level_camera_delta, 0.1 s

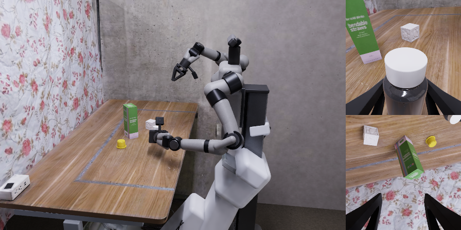R 7 489 1960, -59 80 -12, -15 -26 -96, 51. L -95 748 1742, -22 19 96, 97 11 20, 46. Camera 836, 0 34 94, 100 0 0

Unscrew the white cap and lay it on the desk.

R488522478503488494501 L501494515496499504454
